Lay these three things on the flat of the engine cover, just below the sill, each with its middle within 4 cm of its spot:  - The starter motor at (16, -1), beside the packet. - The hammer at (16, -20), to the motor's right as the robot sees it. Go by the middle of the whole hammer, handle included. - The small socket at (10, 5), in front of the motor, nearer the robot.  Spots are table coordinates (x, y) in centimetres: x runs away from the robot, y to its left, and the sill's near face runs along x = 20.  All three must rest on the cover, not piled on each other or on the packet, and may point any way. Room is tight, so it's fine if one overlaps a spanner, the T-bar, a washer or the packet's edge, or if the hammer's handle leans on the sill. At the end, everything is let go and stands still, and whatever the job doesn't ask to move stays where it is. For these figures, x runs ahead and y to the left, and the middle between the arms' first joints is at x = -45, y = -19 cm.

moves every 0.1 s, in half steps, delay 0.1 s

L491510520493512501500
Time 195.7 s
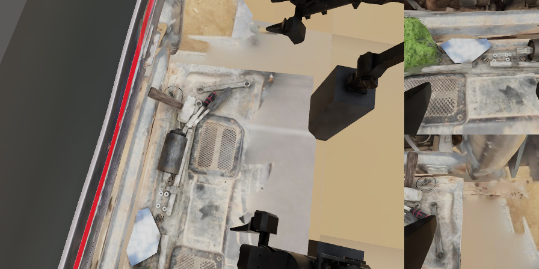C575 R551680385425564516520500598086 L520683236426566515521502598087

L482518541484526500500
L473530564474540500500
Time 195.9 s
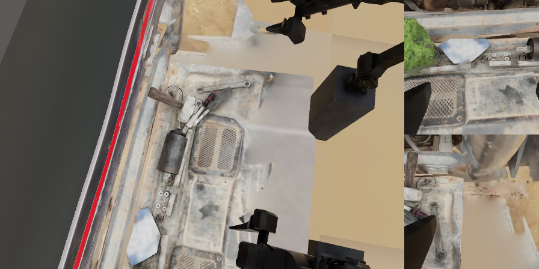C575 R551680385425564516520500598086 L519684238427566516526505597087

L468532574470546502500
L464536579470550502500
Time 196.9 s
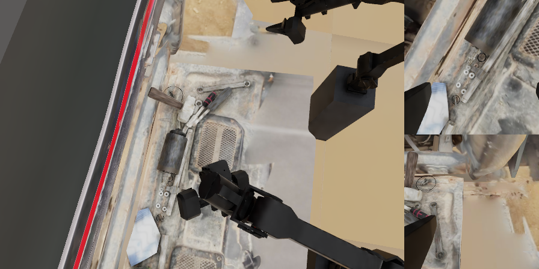C575 R551680385425564516520500598086 L503703276449580533585541532087

L463540578469548500500
L463550578470546502500
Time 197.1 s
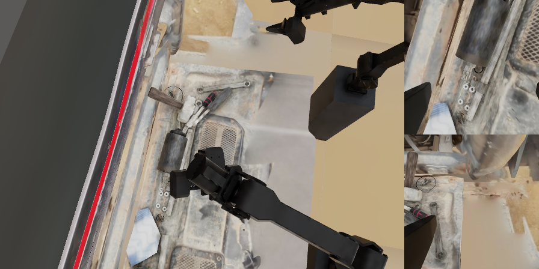C575 R551680385425564516520500598086 L499707284456583533590543512087

L462562576473542502500
L466562557482528500500
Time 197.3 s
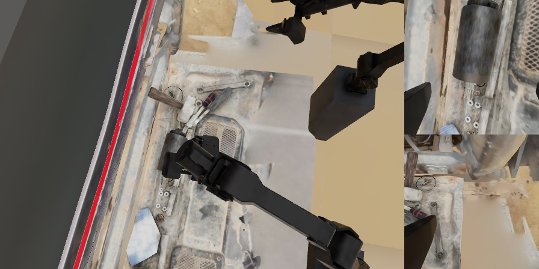C575 R551680385425564515520500598086 L496713292461587531590543493087

L472560539490516498500
L484534518496506498500
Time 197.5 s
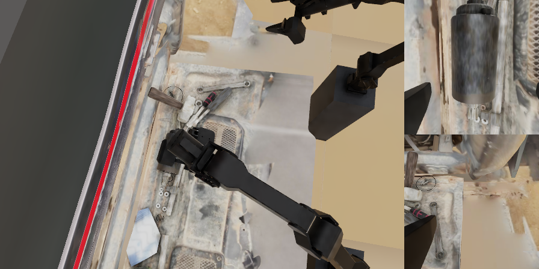C575 R551680385425564515520500598086 L493720296464589529589542482087

L496510508
L501498502
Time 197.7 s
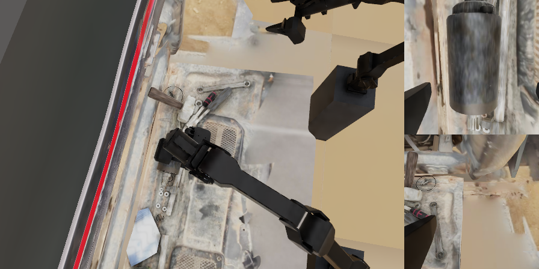C575 R551680385425564515520500598086 L491723298466589529589541481087

hold
hold
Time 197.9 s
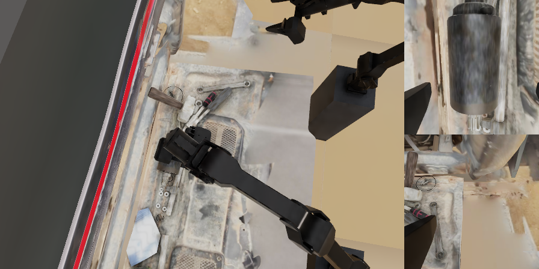C575 R551680385425564515520500598086 L491723298466589529589541481087

hold
hold
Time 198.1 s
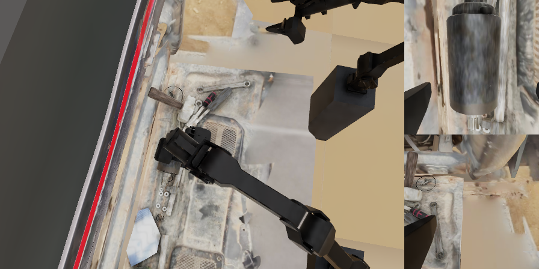C575 R551680385425564515520500598086 L491723298466589529589541481087

L482516500515508496500
L463540499529516488500
L462556511524512491500
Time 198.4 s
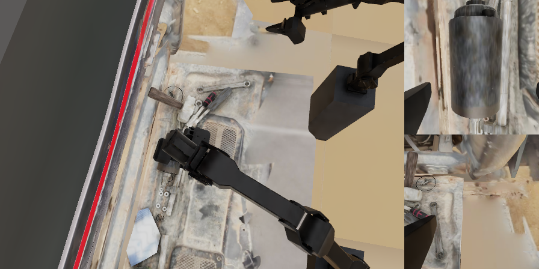C575 R551680385425564515520500598086 L489725298468588535589540481087

L476560525509506495500
L484554531
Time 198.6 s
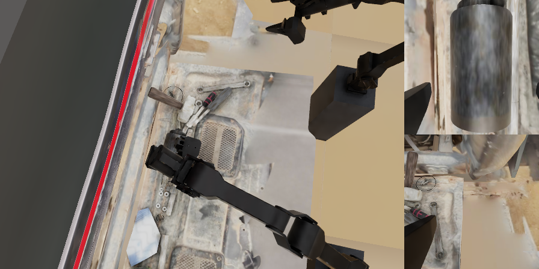C575 R551680385425564515520500598086 L486731299473586543590539480087

L481546524
L484536518
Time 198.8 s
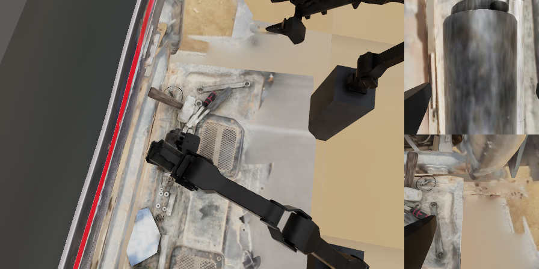C575 R551680385425564515520500598086 L485736302473586543590539479087

L490528516
L496518508
